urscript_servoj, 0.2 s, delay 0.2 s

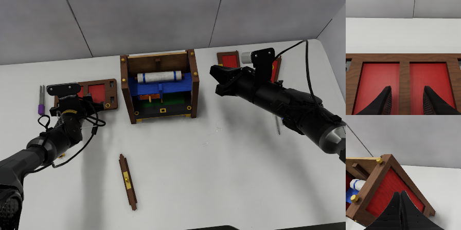R joints 10 106 -64 -75 -30 85, 477 -131 218, 70 60 -38, 43 -79 -44, 0. L joints -12 123 -65 -35 -18 25, 516 238 55, 76 2 -64, 3 -100 0, 31. Camera 156 6 760, 37 -4 -93, -9 -100 1
servoj([0.1700, 1.8436, -1.1140, -1.3019, -0.5186, 1.4786]) # right
rq_move(255) # right
servoj([-0.2030, 2.1413, -1.1355, -0.6150, -0.3071, 0.4362]) # left
rq_move(175) # left

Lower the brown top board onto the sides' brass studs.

servoj([-0.1895, 2.2004, -1.1821, -0.5751, -0.3183, 0.4015]) # left
rq_move(173) # left
